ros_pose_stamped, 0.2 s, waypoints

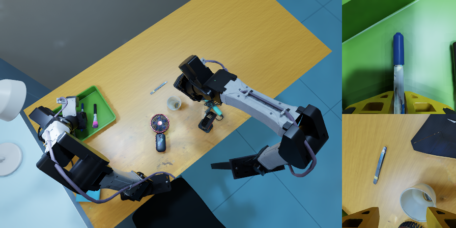R 338 11 125, 38 28 -88, -55 -70 -46, 40. L 335 457 20, 50 -9 -86, -11 -99 4, 7. Camera 48 107 868, 25 -4 -97, -18 -98 -1
right_pose: {position: {x: 0.3379, y: 0.0112, z: 0.1254}, orientation: {x: -0.912, y: 0.330, z: -0.135, w: 0.204}}
right_gripper: {position: 0.0396}
left_pose: {position: {x: 0.3351, y: 0.4571, z: 0.0196}, orientation: {x: 0.963, y: -0.046, z: 0.263, w: 0.034}}
left_gripper: {position: 0.0071}

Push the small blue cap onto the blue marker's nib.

right_pose: {position: {x: 0.3377, y: 0.0111, z: 0.1242}, orientation: {x: -0.910, y: 0.332, z: -0.133, w: 0.207}}
right_gripper: {position: 0.0395}
left_pose: {position: {x: 0.3342, y: 0.4570, z: 0.0192}, orientation: {x: 0.962, y: -0.043, z: 0.269, w: 0.036}}
left_gripper: {position: 0.0303}
